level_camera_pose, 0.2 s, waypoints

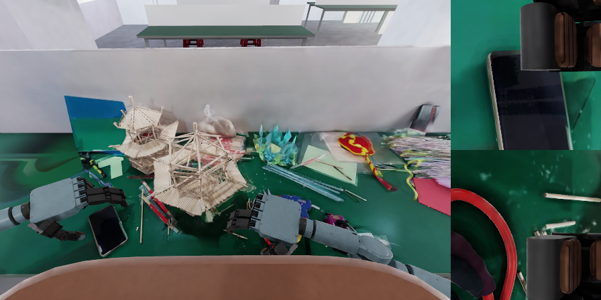R 81 548 199, -7 100 -4, 71 2 -71, 91, tips -76 -59 118, -100 -162 117, -77 -176 113, -14 -82 62, 5 -92 54. L -394 536 252, -1 100 -3, 57 3 82, 119, tips -79 56 118, -106 188 105, -81 201 100, -12 82 61, 8 91 52. Base. Camera 600, 0 70 72, 100 0 0
R520637300493600496571502429091t500500500i500500500m500500500r500500500l500500500 L401634313499600497557503582119t500500500i500500500m500500500r500500500l500500500 B500500500

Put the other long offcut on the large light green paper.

R515642301508599491570488429039t503485489i522543497m521545500l500500499 L401634313499600498557502582121i501499501m500499501l500500501 B500500499
